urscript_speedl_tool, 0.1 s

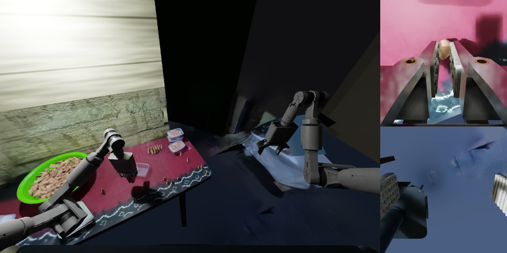R 416 530 459, 1 100 3, 100 -1 0, 81. L -316 661 383, -1 100 -1, 100 1 -8, 10. Base. Camera 728, 0 61 79, 100 0 0

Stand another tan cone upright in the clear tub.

speedl(in_tool([0.000, 0.000, 0.000, 0.00, 0.00, 0.00]), a=5) # right
rq_move(0) # right
speedl(in_tool([0.085, 0.019, -0.055, 0.01, -0.06, 0.05]), a=5) # left
rq_move(235) # left
set_base([0.000, 0.000, 0.00])
